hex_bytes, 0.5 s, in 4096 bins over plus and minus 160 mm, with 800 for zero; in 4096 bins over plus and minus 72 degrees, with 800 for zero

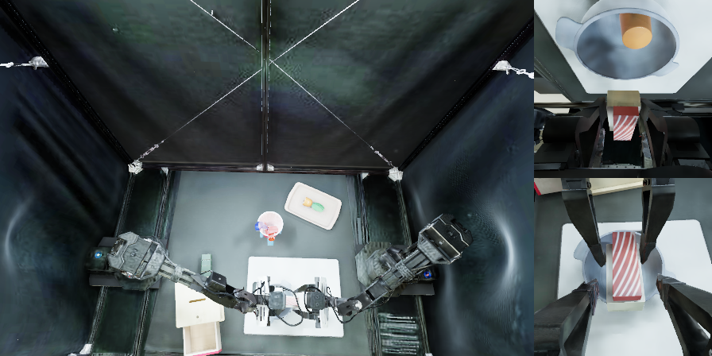R 110 1091 55, -81 58 6, 5 -3 100, 50. L 64 1121 56, 73 69 -1, 2 -1 100, 35. Camera 1241, 1 91 42, 100 -1 0

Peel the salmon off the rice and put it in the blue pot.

7FF7F87FD8008008003227FD8018088028017FBFFF
